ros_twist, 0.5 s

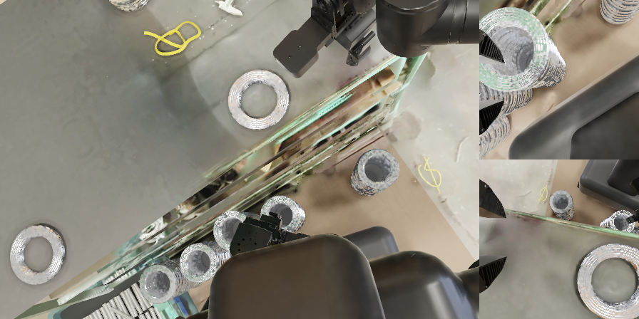R 423 -181 94, 0 0 -100, 89 45 0, 43. L 172 93 -458, 1 -1 -100, -82 57 -1, 44. Camera 147 -58 853, 19 14 -97, -30 -94 -19

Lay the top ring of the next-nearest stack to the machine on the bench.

right_twist: {linear: {x: 0.000, y: 0.000, z: 0.000}, angular: {x: 0.00, y: 0.00, z: 0.00}}
right_gripper: {position: 0.044}
left_twist: {linear: {x: -0.001, y: 0.000, z: -0.055}, angular: {x: 0.00, y: 0.00, z: 0.00}}
left_gripper: {position: 0.045}
